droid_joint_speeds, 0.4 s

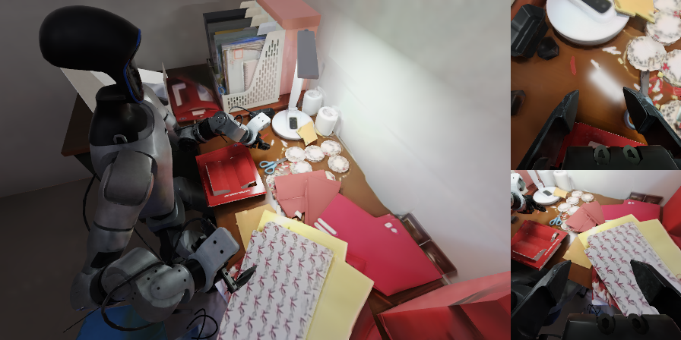R joints 29 -37 -70 -46 34 67 68, 160 -282 181, 75 33 -58, 37 -93 -5, 82. L joints -33 4 -5 -7 -64 61 81, 346 115 47, 61 25 -75, 37 -93 -1, 60. Camera 150 -427 647, 18 57 -80, 95 -30 0

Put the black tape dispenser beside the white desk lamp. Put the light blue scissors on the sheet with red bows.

[0.00, 0.00, 0.00, 0.00, 0.00, 0.00, 0.00, 0.00, 0.26, -0.04, 0.57, -0.47, -0.09, 0.43, 0.12, 0.27]
